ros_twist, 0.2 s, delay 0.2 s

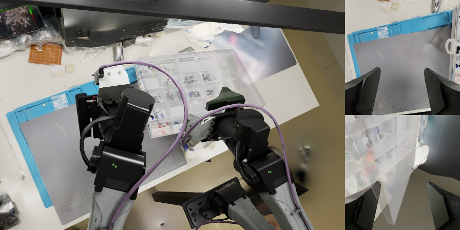R 273 -282 208, 79 -12 -60, 59 -13 80, 74. L 350 30 242, 71 -8 -70, -16 -99 -5, 70. Camera 209 135 936, 10 -35 -93, -39 -88 28

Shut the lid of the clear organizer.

right_twist: {linear: {x: -0.053, y: 0.013, z: -0.089}, angular: {x: 0.00, y: 0.02, z: 0.03}}
right_gripper: {position: 0.074}
left_twist: {linear: {x: 0.000, y: 0.000, z: 0.000}, angular: {x: 0.00, y: 0.00, z: 0.00}}
left_gripper: {position: 0.070}
